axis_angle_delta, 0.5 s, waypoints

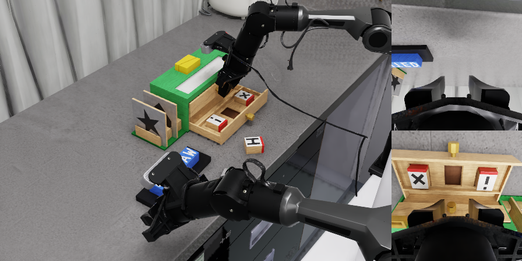R 408 -111 99, 31 4 -95, -10 99 0, 39. L 256 325 117, 74 6 -67, -8 100 0, 40. Camera -188 752 806, 49 -60 -63, -78 -63 0

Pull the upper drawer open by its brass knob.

right position: 1.2 -0.7 0.9; rotation: 0.05 -0.55 -0.83 3.8; gripper: 3.8
left gripper: 4.1
